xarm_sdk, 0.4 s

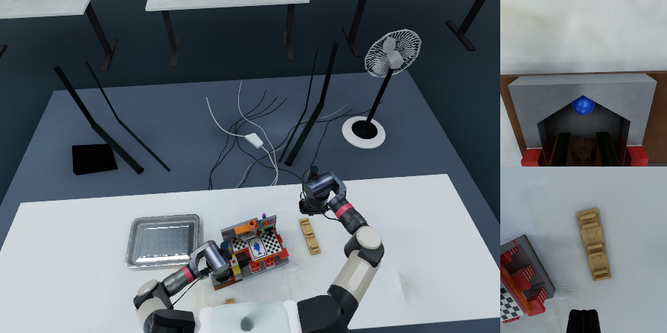R 463 -307 237, -1 0 -100, -8 -100 0, 0. L 297 107 25, 1 -4 -100, 97 26 0, 21. Camera -96 -14 1426, 57 -3 -82, -8 -100 -2
right.set_servo_cartesian([463.3, -307.5, 236.9, -179.8, 0.6, -4.5])
right.set_gripper_position(0)
left.set_servo_cartesian([296.9, 106.9, 25.4, 179.9, 2.6, 105.1])
left.set_gripper_position(369)

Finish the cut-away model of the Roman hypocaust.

right.set_servo_cartesian([463.4, -307.2, 237.2, -179.8, 0.7, -4.5])
left.set_servo_cartesian([296.9, 106.9, 25.4, 179.9, 2.6, 105.0])
left.set_gripper_position(635)
